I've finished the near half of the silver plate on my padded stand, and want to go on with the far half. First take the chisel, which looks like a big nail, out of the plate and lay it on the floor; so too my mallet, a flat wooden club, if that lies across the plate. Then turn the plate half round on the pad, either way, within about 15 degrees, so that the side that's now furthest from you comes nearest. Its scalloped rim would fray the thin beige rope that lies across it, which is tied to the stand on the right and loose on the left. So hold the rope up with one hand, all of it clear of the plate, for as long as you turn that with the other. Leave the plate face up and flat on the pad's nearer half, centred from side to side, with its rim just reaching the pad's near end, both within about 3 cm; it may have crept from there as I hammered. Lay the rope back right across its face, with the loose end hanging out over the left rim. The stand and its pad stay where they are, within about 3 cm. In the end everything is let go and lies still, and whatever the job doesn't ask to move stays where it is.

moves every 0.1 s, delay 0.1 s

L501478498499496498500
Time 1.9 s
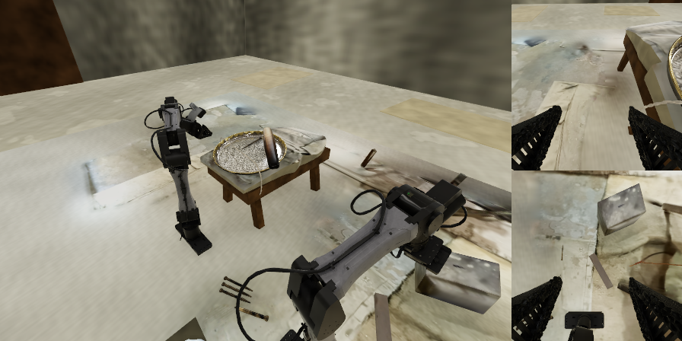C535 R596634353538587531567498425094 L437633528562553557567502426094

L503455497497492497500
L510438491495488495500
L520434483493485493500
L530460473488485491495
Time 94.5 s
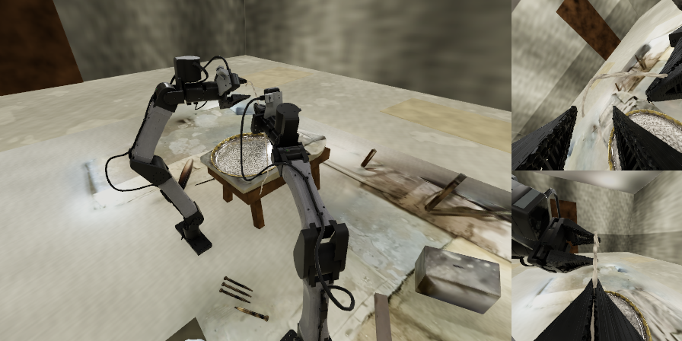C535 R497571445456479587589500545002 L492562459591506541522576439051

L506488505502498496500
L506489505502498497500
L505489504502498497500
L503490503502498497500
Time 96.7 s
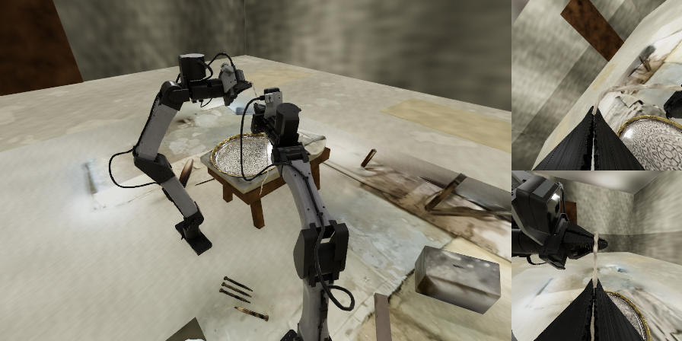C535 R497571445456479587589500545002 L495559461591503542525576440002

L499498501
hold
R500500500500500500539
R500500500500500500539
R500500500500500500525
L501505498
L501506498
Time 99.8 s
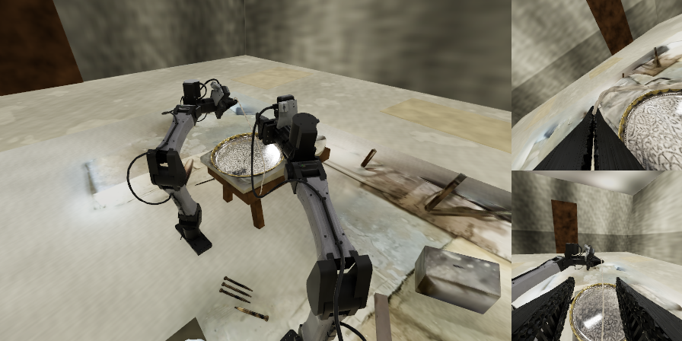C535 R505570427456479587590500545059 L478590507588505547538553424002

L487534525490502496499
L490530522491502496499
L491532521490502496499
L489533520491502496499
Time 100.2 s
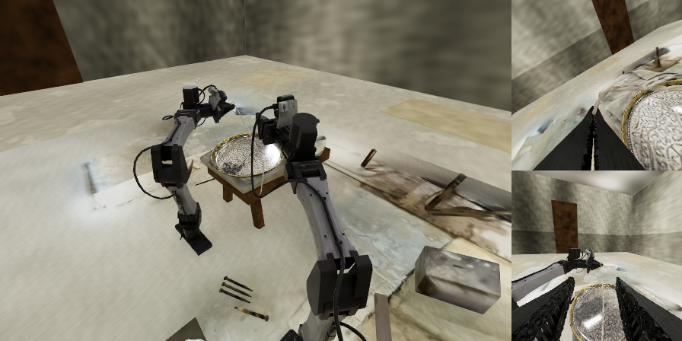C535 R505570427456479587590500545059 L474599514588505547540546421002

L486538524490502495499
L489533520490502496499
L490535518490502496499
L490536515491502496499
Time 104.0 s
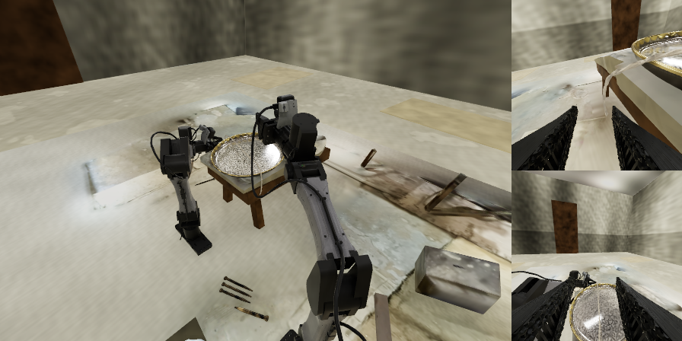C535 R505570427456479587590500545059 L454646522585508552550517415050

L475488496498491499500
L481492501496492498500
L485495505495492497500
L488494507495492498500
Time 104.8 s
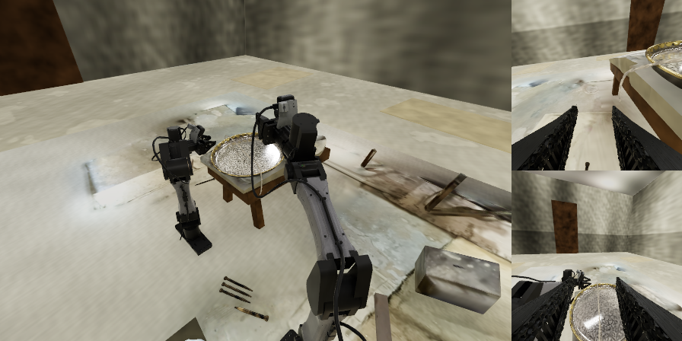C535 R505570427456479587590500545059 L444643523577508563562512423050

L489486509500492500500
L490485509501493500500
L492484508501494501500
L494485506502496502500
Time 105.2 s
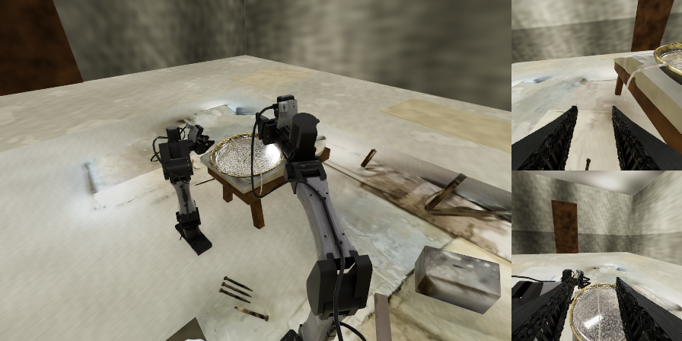C535 R505570427456479587590500545059 L442642524575508566565510425050

L495486505502496502500
L496488504502497502500
L496489504502497502500
L497488504502497502500
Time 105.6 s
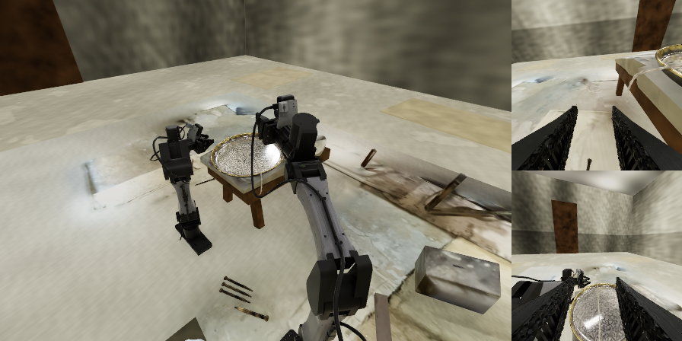C535 R505570427456479587590500545059 L442641524574508566566510425050

L497490503502497501500
L498494502
L499498501
hold
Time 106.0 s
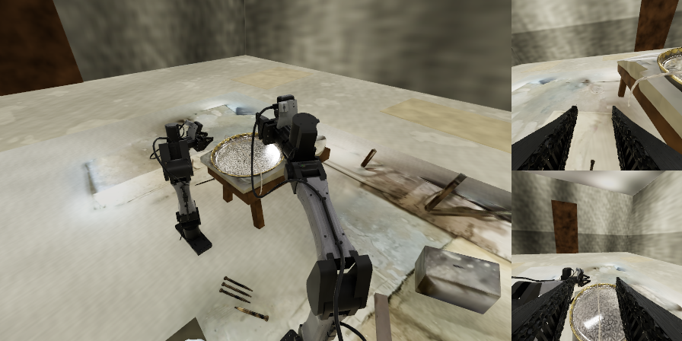C535 R505570427456479587590500545059 L441639525573508568567512427050

hold
hold
hold
hold
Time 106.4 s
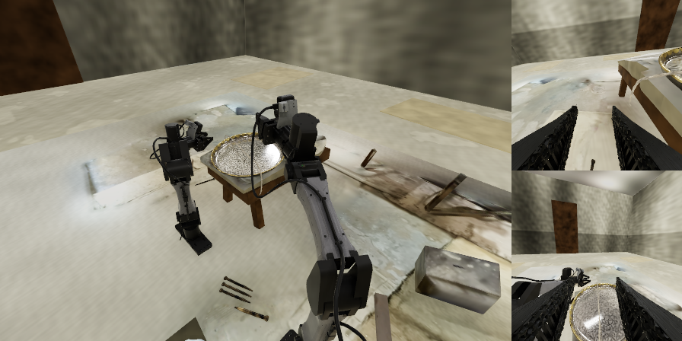C535 R505570427456479587590500545059 L441639525572508569568512427050

hold
hold
hold
hold
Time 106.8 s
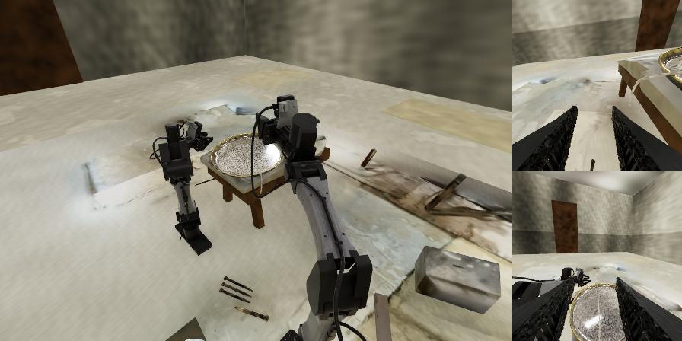C535 R505570427456479587590500545059 L441639525572508569568512427050

hold
hold
hold
hold
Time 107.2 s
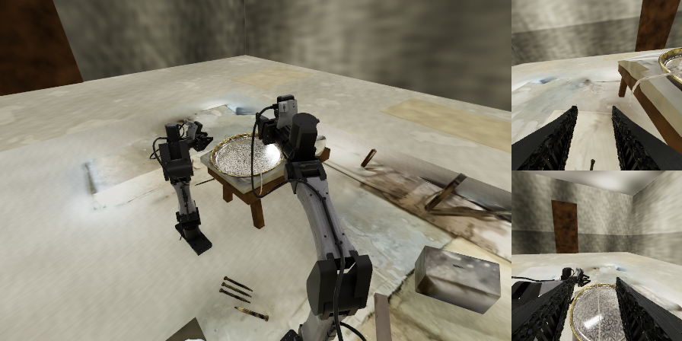C535 R505570427456479587590500545059 L441639525572508569568512427050

hold
hold
hold
hold
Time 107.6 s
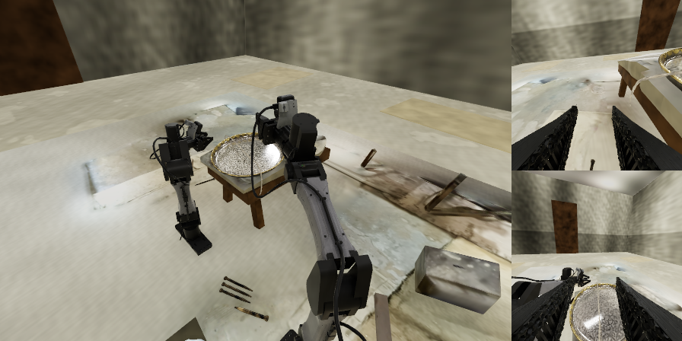C535 R505570427456479587590500545059 L441639525572508569568512427050

done
